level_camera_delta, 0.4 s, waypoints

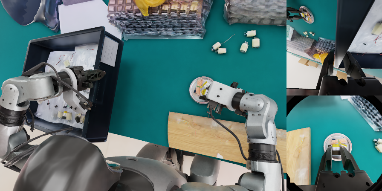R -33 669 99, -75 58 33, 40 -1 92, 20. L -316 484 144, 31 88 37, -95 27 17, 20. Camera 703, -35 93 14, 94 35 0

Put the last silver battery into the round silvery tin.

R501499499499501500513 L503507500500500502480
